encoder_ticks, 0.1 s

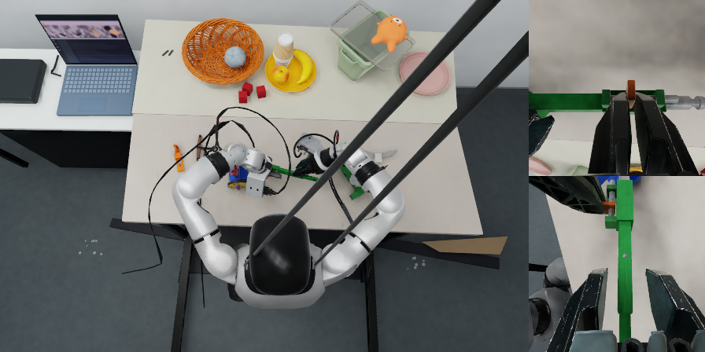R joints -93 -64 82 11 84 46 51, 287 -62 114, -8 68 -73, 80 -38 -45, 29. L joints -112 48 -97 8 14 -49 -45, 284 21 102, 14 -27 -95, 31 92 -22, 5. Camera -37 39 1046, 31 0 -95, 1 -100 1
995,1317,2976,2173,3005,2572,2624,29,770,2596,945,2139,2205,1490,1532,5

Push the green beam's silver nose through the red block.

1008,1329,2973,2163,3018,2564,2593,28,770,2596,945,2139,2205,1490,1532,0
